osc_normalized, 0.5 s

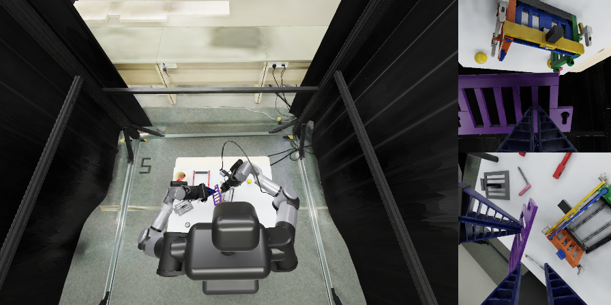R 310 27 224, -18 50 -85, 47 -71 -52, 29. L 317 85 196, 14 -74 -66, 97 22 -5, 7. Camera 40 -1 1440, 42 -1 -91, -2 -100 1

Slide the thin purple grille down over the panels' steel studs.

[-0.068, -0.030, 0.137, 0.114, 0.284, -0.374, 0.47, 0.003, 0.001, -0.001, -0.003, 0.001, 0.004, 1.00]
